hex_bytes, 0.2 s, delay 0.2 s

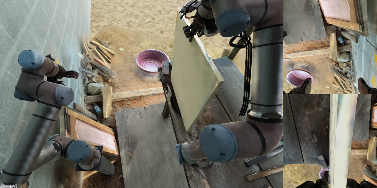R 254 416 608, 6 92 38, -99 11 -13, 26. L -426 642 551, -2 88 47, -100 -1 -2, 87. Camera 1079, 0 83 56, 100 0 0

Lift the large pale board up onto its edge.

80A6C680875A7FC858B56800800800800800800017
